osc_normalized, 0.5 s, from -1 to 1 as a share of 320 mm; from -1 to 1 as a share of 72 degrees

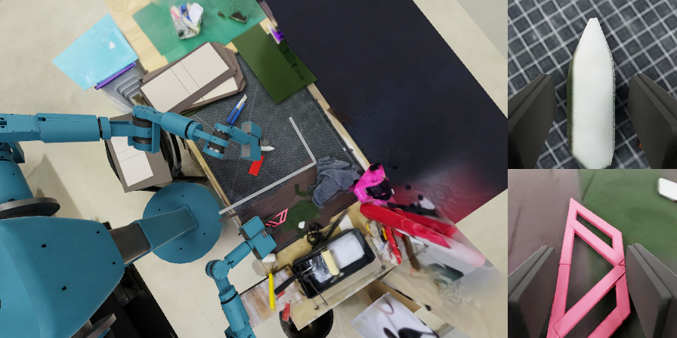R 547 -247 20, 83 2 -56, 2 -100 0, 39. L 677 58 19, 40 -25 -88, -54 -84 0, 41. Camera 541 -86 878, 6 10 -99, 85 -53 0

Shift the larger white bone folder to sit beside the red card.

[0.000, 0.000, 0.000, 0.000, 0.000, 0.000, 0.42, 0.000, 0.000, 0.000, 0.000, 0.000, 0.000, 0.81]
